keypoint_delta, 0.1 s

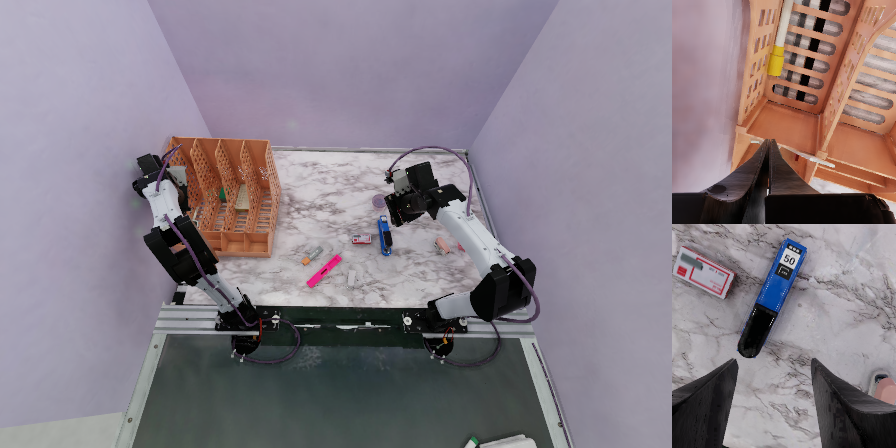R 221 768 476, -26 85 46, 87 0 50, 51. L -506 800 501, -26 89 36, 96 20 20, 0. Camera 939, 2 86 50, 100 -2 0

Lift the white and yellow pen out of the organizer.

R500500500496501498504501502 L494518526507503494506503496
